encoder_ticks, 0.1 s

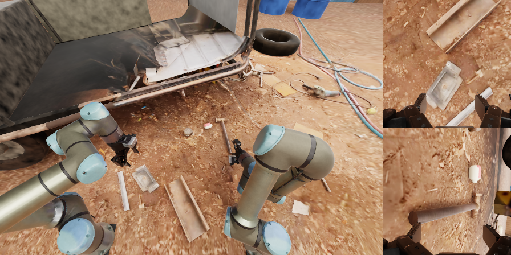R joints 69 -62 151 -231 -66 70, 515 -339 80, 82 12 -55, 54 14 83, 88. L joints 45 -116 116 -96 -99 -119, 301 231 292, -5 -18 -98, -97 26 0, 71. Camera -60 -39 972, 64 -2 -77, 1 -100 3
2829,1338,3766,-583,1296,2840,88,2562,730,3366,953,920,689,71

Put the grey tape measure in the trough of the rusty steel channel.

2859,1213,3764,-431,1279,2763,88,2562,730,3366,953,920,689,70
